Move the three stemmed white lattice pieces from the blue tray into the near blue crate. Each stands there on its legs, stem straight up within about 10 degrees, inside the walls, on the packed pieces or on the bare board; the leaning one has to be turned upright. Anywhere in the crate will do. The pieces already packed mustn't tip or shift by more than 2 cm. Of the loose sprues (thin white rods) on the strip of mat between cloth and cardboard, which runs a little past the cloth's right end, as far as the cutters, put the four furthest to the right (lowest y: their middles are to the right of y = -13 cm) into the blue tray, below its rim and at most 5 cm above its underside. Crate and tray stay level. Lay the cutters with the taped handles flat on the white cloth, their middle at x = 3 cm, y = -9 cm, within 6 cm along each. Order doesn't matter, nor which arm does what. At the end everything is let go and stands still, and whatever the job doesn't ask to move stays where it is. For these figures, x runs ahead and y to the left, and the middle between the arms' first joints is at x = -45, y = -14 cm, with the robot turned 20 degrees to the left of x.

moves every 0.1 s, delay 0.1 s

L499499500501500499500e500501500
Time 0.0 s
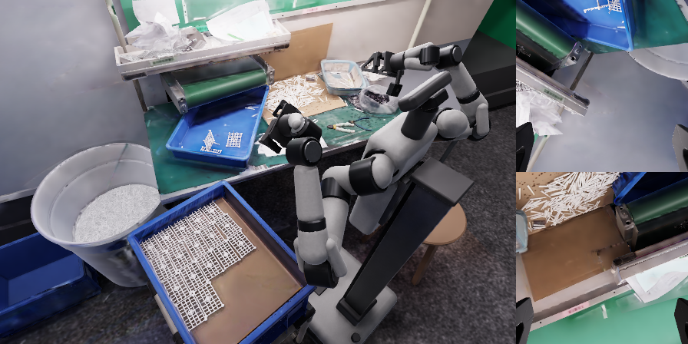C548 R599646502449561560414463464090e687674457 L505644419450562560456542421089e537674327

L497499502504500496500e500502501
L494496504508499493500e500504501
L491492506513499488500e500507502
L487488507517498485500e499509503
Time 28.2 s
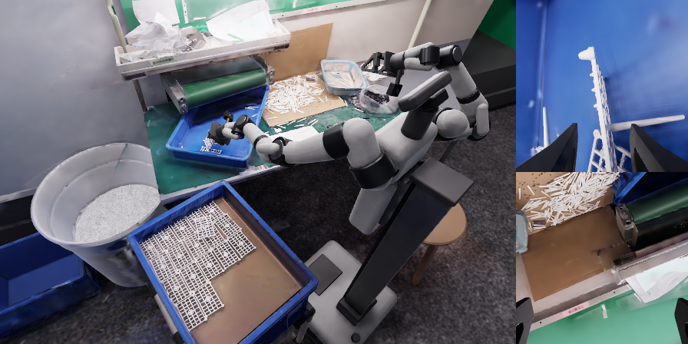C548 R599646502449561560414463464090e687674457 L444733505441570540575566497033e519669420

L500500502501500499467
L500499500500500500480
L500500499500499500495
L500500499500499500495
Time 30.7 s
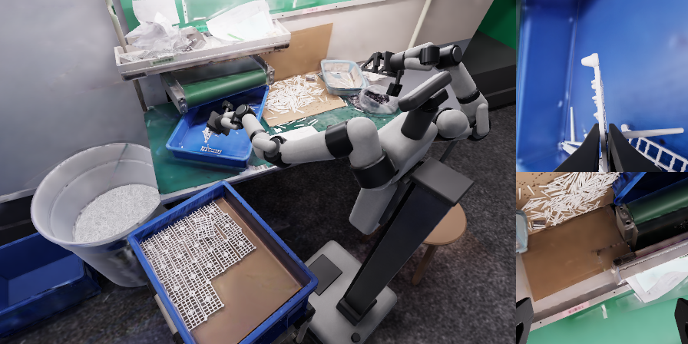C548 R599646502449561560414463464090e687674457 L444719506442570542576564498005e515665415

L494485479507491497495
L493483474508489496495
L489481469509487496495
L490482469510487496495
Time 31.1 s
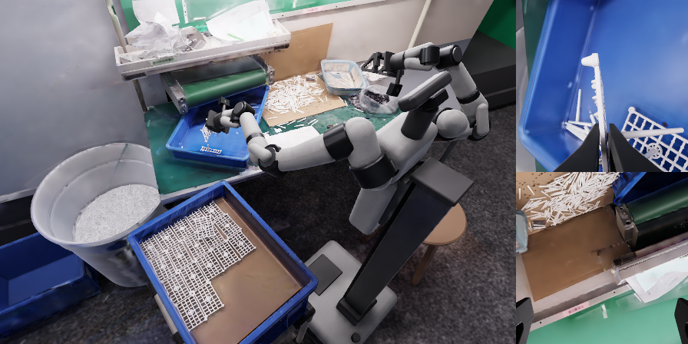C548 R599646502449561560414463464090e687674457 L443712499441569542579559514005e511667407

L492487469510487495495
L492495466510486495495
L492500466511486495495
L493506465512487494495
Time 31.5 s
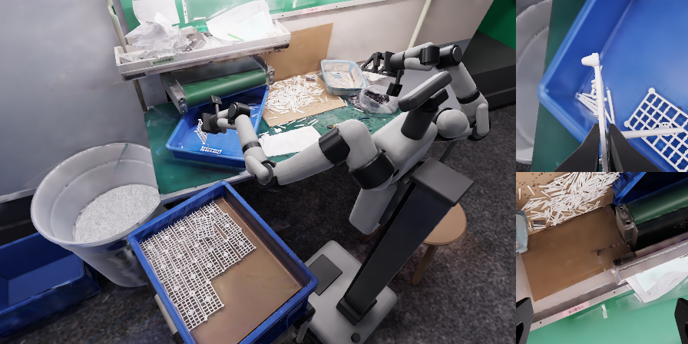C548 R599646502449561560414463464090e687674457 L441705488438566542578550537005e509674397

L494509465512487493495
L494510464512486494495e519541487
L495509466512486494495e524541493
L498510469513486493495
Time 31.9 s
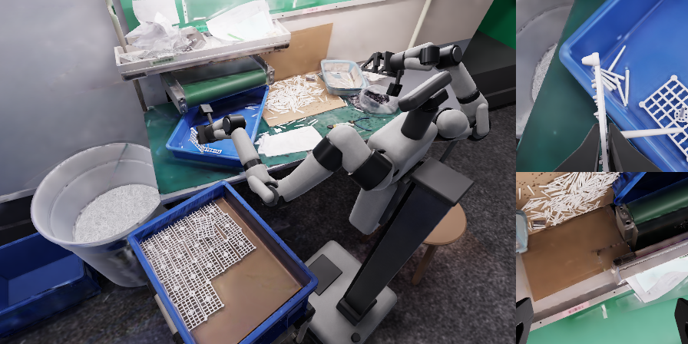C548 R599646502449561560414463464090e687674457 L437705474435563542573535559005e514686390

L498510469513487493495
L496507468513486493495
L496507467513486493495e528527509
L497507469513486493495e530525514
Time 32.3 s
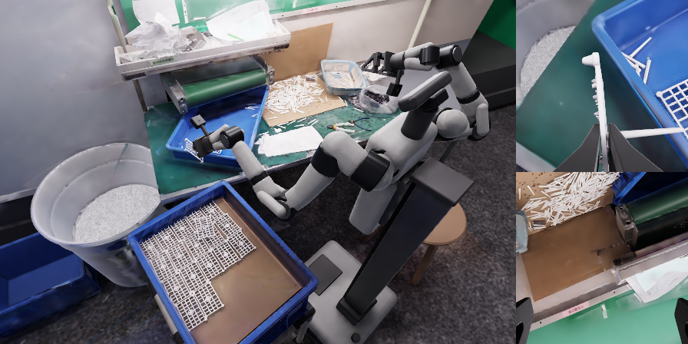C548 R599646502449561560414463464090e687674457 L435706461433561542562516577005e522698389

L497508470514487493495
L497508470514487493495
L496505468514486493495
L497505469514486493495
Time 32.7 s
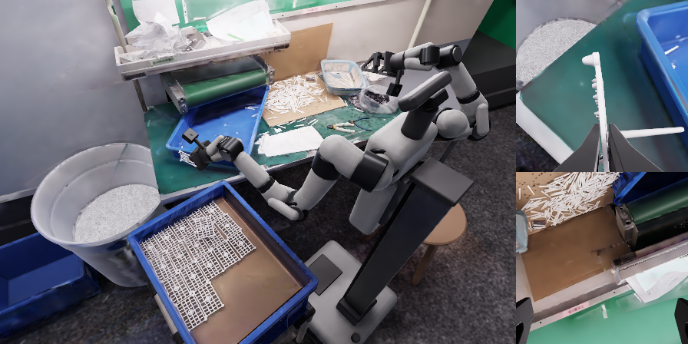C548 R599646502449561560414463464090e687674457 L433707448430559541548495588005e532705395

L496505469513486493495e520504524
L496506468513486493495e518501526
L496506470514487493495
L496504470514487493495
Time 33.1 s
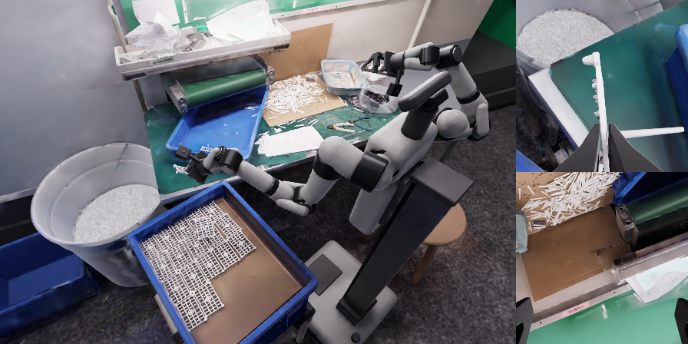C548 R599646502449561560414463464090e687674457 L431710435428558538529475593005e538707402

L496502471514487494495
L496502472514487494495
L496503471514487493495
L495504471514487493495e498481525
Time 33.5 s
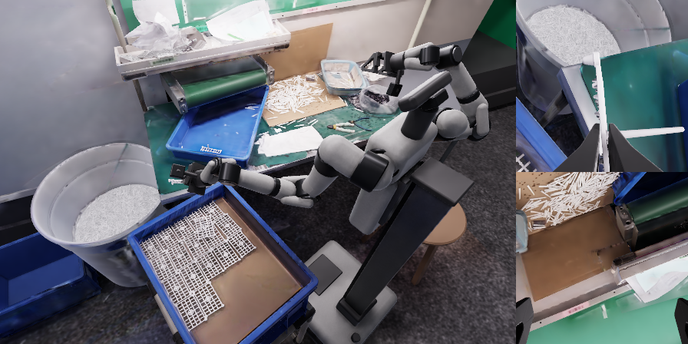C548 R599646502449561560414463464090e687674457 L430709422426557536509456589005e540704409

L495507474515487493495e496479523
L496511474515488494495
L495512473515488494495
L495515471515488494495
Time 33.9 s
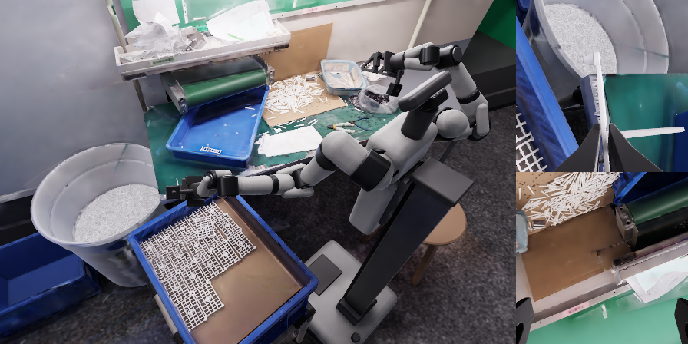C548 R599646502449561560414463464090e687674457 L428712409424556534490439578005e538697416

L494514473516488495495
L493513472515488496495
L493513469515488496495
L492512467514488496495
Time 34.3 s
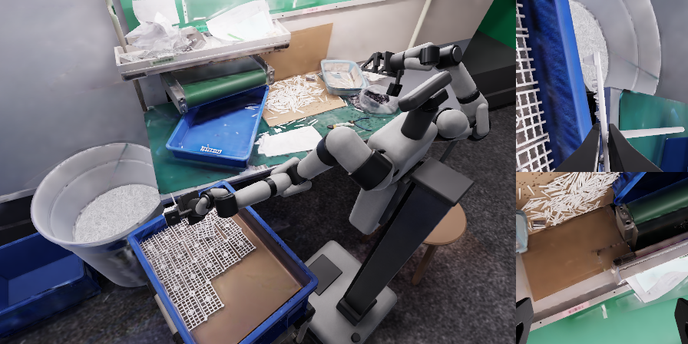C548 R599646502449561560414463464090e687674457 L426718398423554534474424560005e533691417

L492513466514487495495
L493512469514488496495e480479492
L494510473512490496495
L494507480509492497495
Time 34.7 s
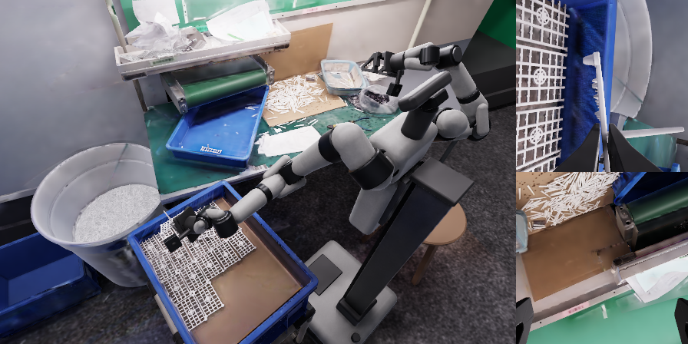C548 R599646502449561560414463464090e687674457 L425724386421552532461416538005e526684414

L495506483507493498495
L496505486506494498495
L498508486504495497495
L498506489504496498495
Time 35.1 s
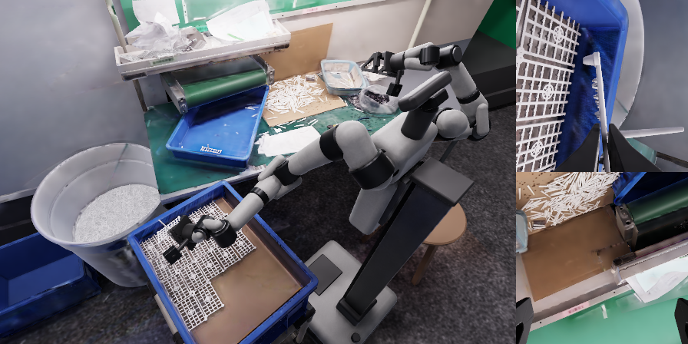C548 R599646502449561560414463464090e687674457 L423725380420550532457414527005e522680411

L499505491503496498495
L500506493502497498495
L500506494502497498495e495492498
L500506493503497498495e494491497
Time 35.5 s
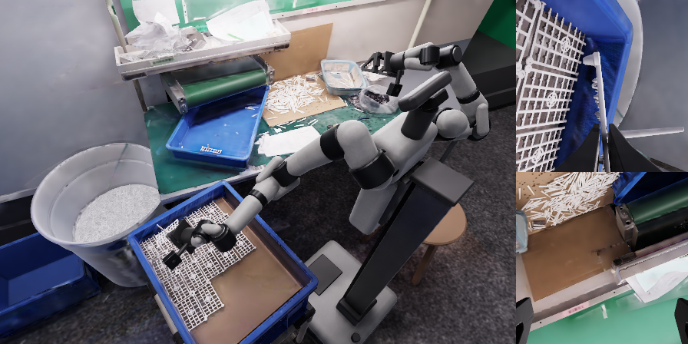C548 R599646502449561560414463464090e687674457 L422726377419550531454414522005e520679409

L499505492503497498495
L498503494502498499495
L500504496
L501505498
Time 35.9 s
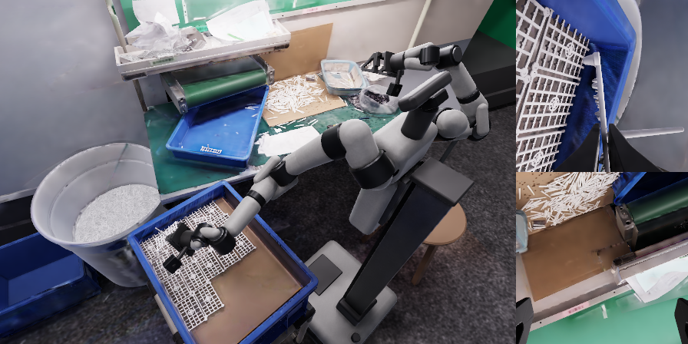C548 R599646502449561560414463464090e687674457 L422727375419550531453413518005e518676407

L501505499
L501505499
L501503499
L501502499
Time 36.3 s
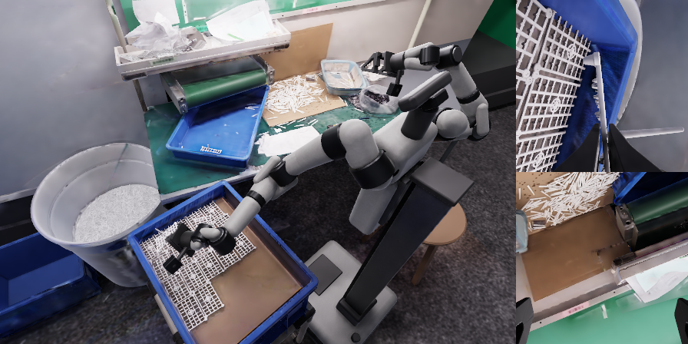C548 R599646502449561560414463464090e687674457 L422727375419550530453413517005e518676407

hold
L500506500
L500510500
L501516500
L501519499
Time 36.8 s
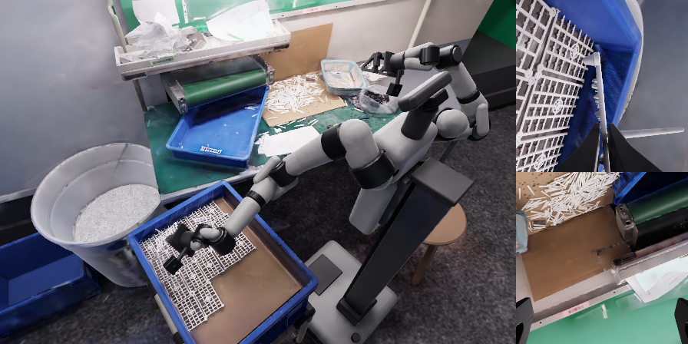C548 R599646502449561560414463464090e687674457 L421729375419550530452414516005e518677407

L501514499
L499510501
L498508500
L498509501
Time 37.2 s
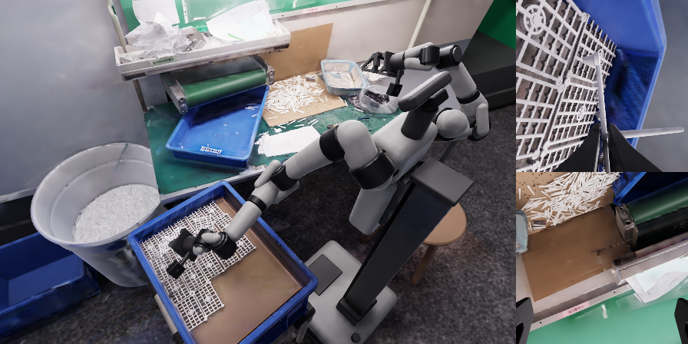C548 R599646502449561560414463464090e687674457 L422736375420551530451414517005e519680405

L500507499
L499505499
L498503500
L499502501500500501514
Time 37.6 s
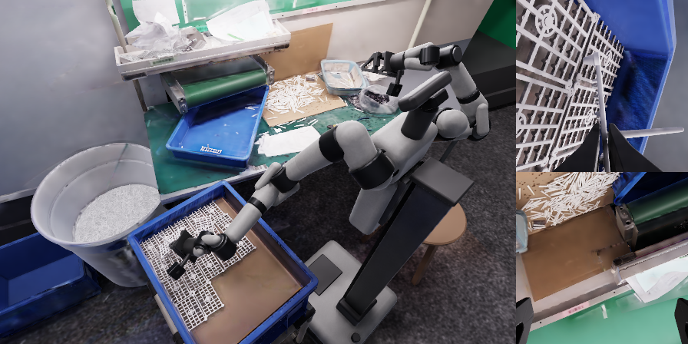C548 R599646502449561560414463464090e687674457 L422739375420551530451414517005e519681404

L499501501500500501511
L499499501500500501509
L499498501
hold
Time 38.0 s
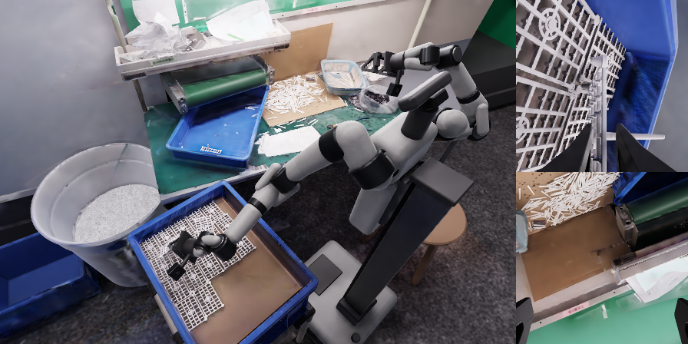C548 R599646502449561560414463464090e687674457 L422739375419551529451414517015e519681404

hold
L499500501500500501540
L500501501500500501540
L500503500500500500540
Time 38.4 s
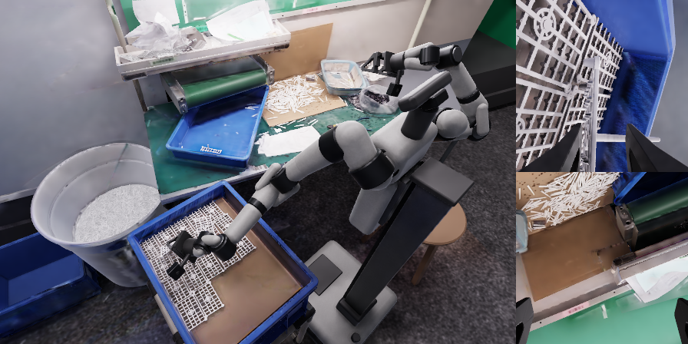C548 R599646502449561560414463464090e687674457 L422739375419551530452414517037e520681404

L500505501500500500521
L500504500500500500509
L500504501
L500504501
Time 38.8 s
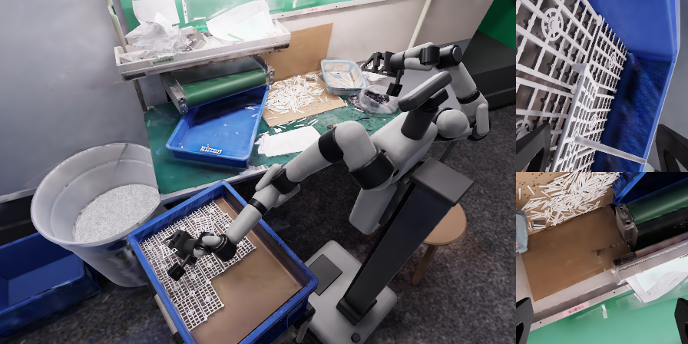C548 R599646502449561560414463464090e687674457 L422740375419551529452414517067e520682404

L499502500
hold
hold
hold
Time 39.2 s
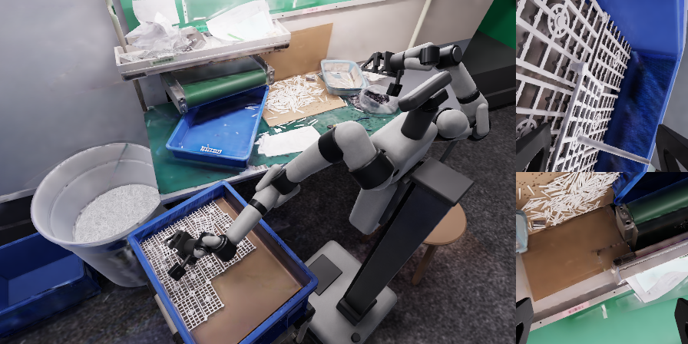C548 R599646502449561560414463464090e687674457 L422741375419551530452414517067e520682404

hold
L503499498
L506499497
L513499496
L518499496
L520496496
L520492497
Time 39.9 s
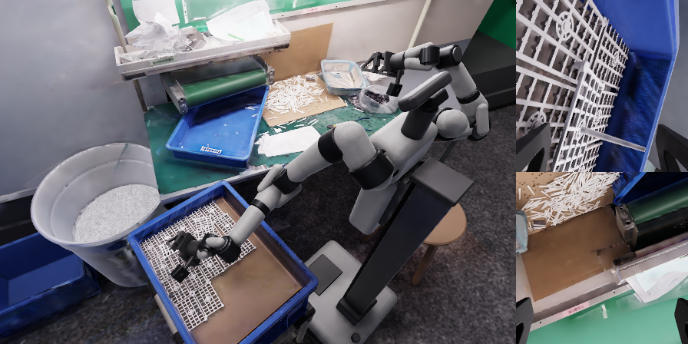C548 R599646502449561560414463464090e687674457 L426740373419550529453414517067e521683405

L515483500
L512479502500501499500
L508476513497503500460
L507476519495504500460
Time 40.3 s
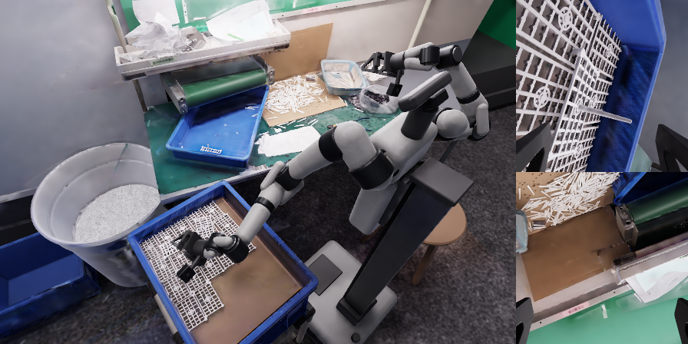C548 R599646502449561560414463464090e687674457 L431733371418550529454413518060e523683409

L509483529494506499471
L509485535493506499491
L510488537491506499500
L511490537491506499500
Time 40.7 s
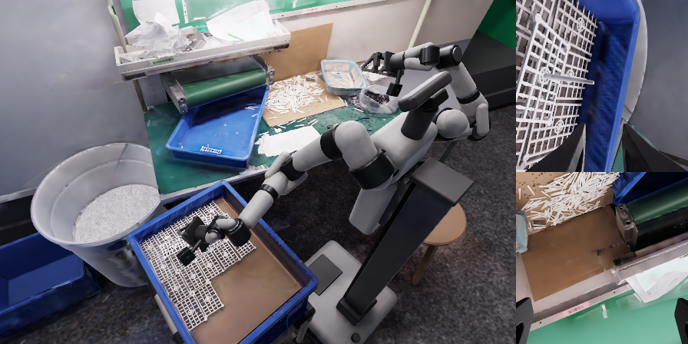C548 R599646502449561560414463464090e687674457 L433724381419551529457415529023e528681418

L510490535490506499500
L511492532490505499500
L512494532490505499500
L512496532490506499500
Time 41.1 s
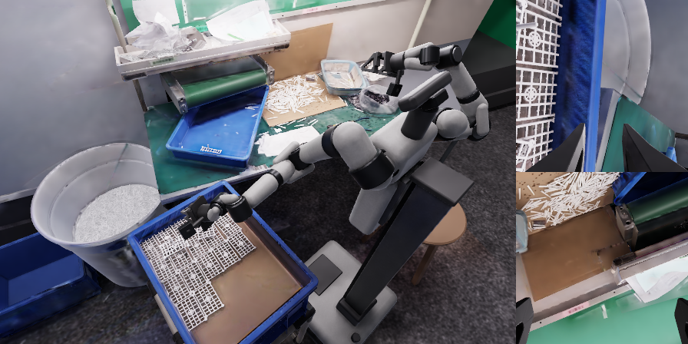C548 R599646502449561560414463464090e687674457 L435718395420553529462418543023e536680427

L512499532489506499500
L512501532489506499500
L513505533490506499500
L512506532490506499500
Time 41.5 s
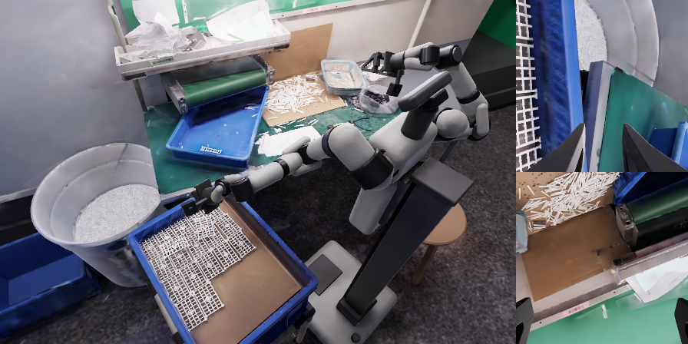C548 R599646502449561560414463464090e687674457 L438715409422556529468425558023e544681433

L512506531489506499500
L512505532489506499500
L511504532490506499500
L511505530490506499500e517509503
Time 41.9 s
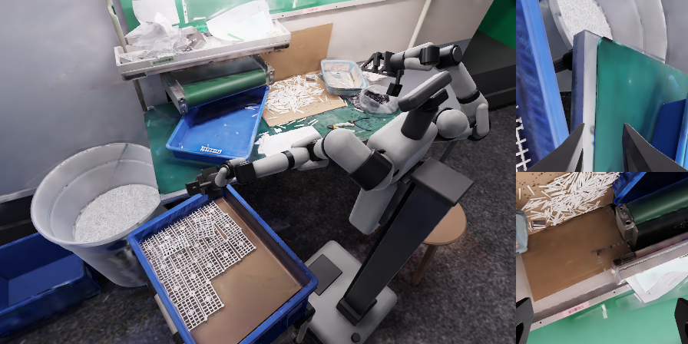C548 R599646502449561560414463464090e687674457 L440715424424559529476434571023e552683437

L511505529489506499500e516515498
L511507528489505499500
L511508526488505499500
L511506526488505500500
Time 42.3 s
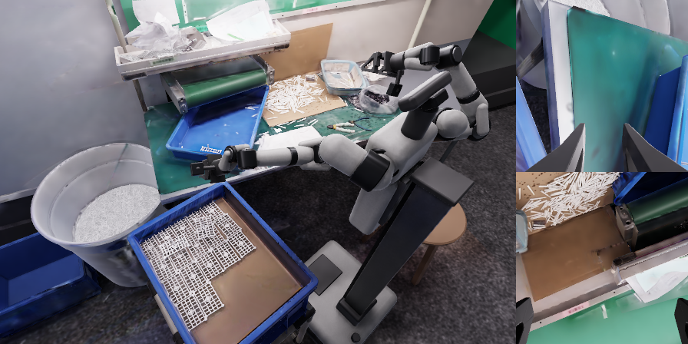C548 R599646502449561560414463464090e687674457 L443714438427562529484444581023e558688437

L510505528489506500500
L509505528489506499500
L509505529489506499500
L508503530489506500500
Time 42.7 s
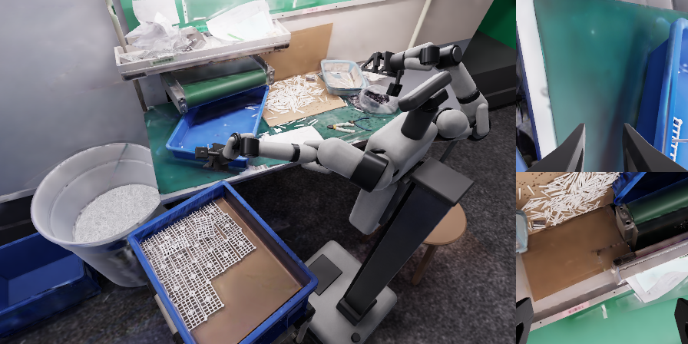C548 R599646502449561560414463464090e687674457 L446714451428564527493455589023e560690436

L508503530489506501500
L508504529488506500500
L507505529489506500500
L506504529489506501500
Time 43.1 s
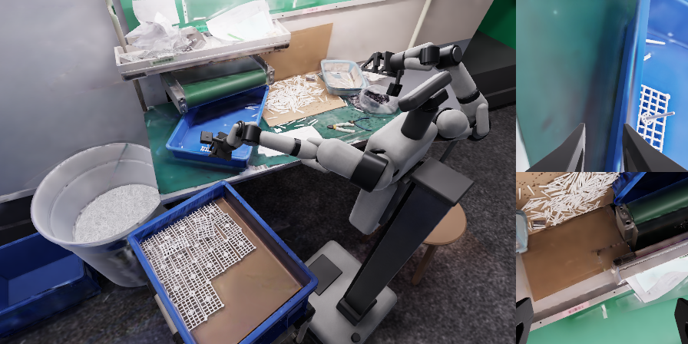C548 R599646502449561560414463464090e687674457 L450716465431568525503468595023e561690437

L505501531490507502500
L505499531490507502500
L502499516493503501500e497490506
L500500514494503501500e497489507
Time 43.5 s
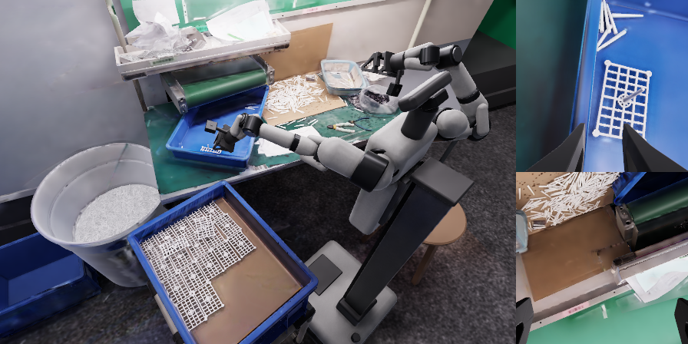C548 R599646502449561560414463464090e687674457 L453718477432570523513481597023e559689437

L500502517495503500500
L501503520495504500500
L499500508497501501500
L496500503497500501500
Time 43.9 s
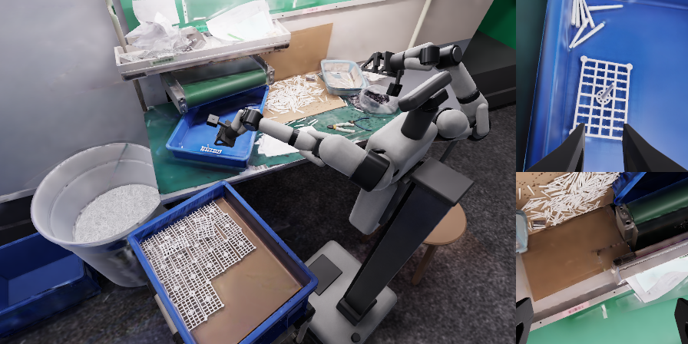C548 R599646502449561560414463464090e687674457 L453719485433571523519486597023e557685439

L495504502497500501500
L495505503497501500500
L495503502
L496501501498500501500
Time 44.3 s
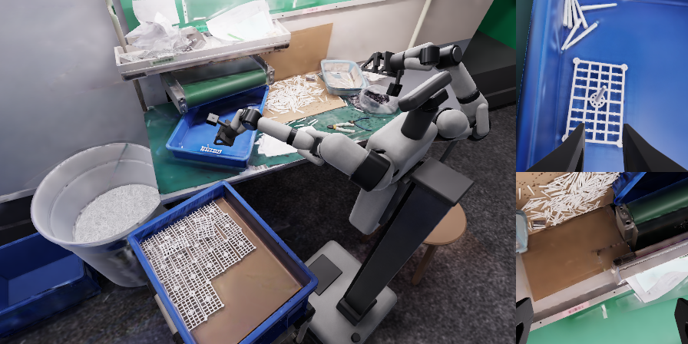C548 R599646502449561560414463464090e687674457 L452721487434571522520488597023e556684439

L496501501e498492504
L494503500e497491504
L495503501
L497499503
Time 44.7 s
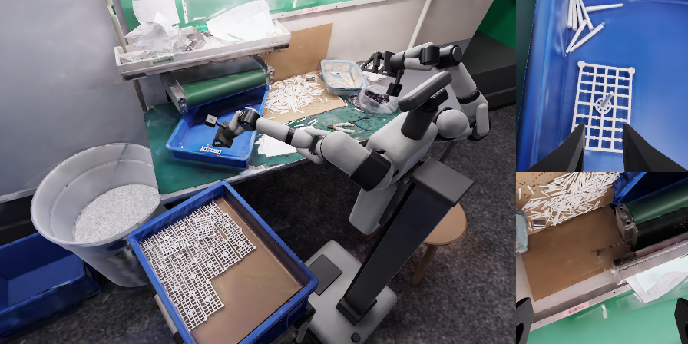C548 R599646502449561560414463464090e687674457 L450723487433571521520491598023e554682440

L497497500
L498499498
L499501498
L499500498
